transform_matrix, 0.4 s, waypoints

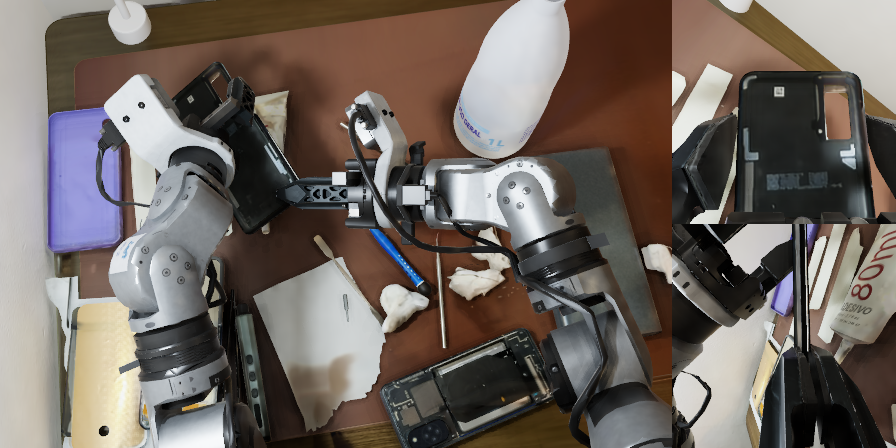R 350 20 85, 33 88 -34, 28 -44 -85, 4. L 451 81 85, 83 -14 -54, 21 -82 53, 79. Camera 105 29 712, 31 -7 -95, -21 -98 0
right matrix: 0.902 0.276 0.332 0.350 -0.189 -0.439 0.878 0.020 0.388 -0.855 -0.344 0.085; gripper: 0.004
left matrix: 0.516 0.212 0.830 0.451 0.558 -0.818 -0.138 0.081 0.650 0.534 -0.541 0.085; gripper: 0.079

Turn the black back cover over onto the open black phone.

right matrix: 0.902 0.277 0.331 0.350 -0.188 -0.438 0.879 0.021 0.389 -0.855 -0.343 0.086; gripper: 0.000
left matrix: 0.515 0.207 0.832 0.451 0.552 -0.823 -0.137 0.080 0.656 0.529 -0.538 0.086; gripper: 0.062
